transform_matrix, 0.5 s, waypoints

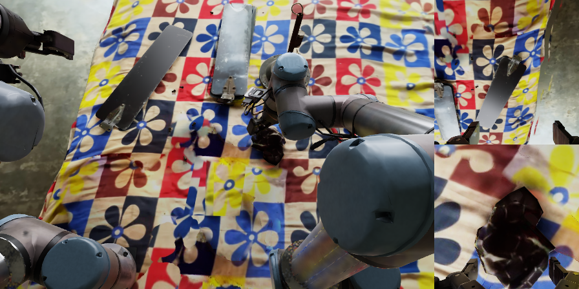R 421 -145 42, 0 0 -100, -38 93 0, 87. L 371 359 426, 50 -2 -87, 3 100 -1, 88. Camera -49 33 873, 45 -2 -89, 1 -100 2
right matrix: -0.927 -0.375 0.002 0.421 -0.375 0.927 0.000 -0.145 -0.002 0.000 -1.000 0.042; gripper: 0.087
left matrix: -0.868 0.030 0.496 0.371 0.022 1.000 -0.022 0.359 -0.496 -0.008 -0.868 0.426; gripper: 0.088

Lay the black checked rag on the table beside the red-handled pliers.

right matrix: -0.925 -0.379 0.003 0.421 -0.379 0.925 0.000 -0.145 -0.003 -0.001 -1.000 0.013; gripper: 0.088
